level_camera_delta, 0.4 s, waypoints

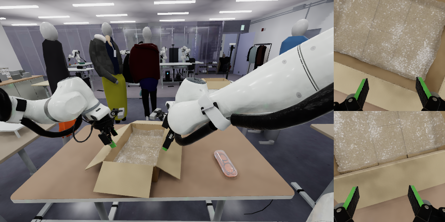R -2 413 523, -30 93 22, 36 -11 93, 85. L -270 414 546, 30 94 13, 24 6 -97, 84. Camera 552, -1 42 91, 100 2 0

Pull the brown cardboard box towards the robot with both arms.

R425511470486473492500 L507510472493542505500
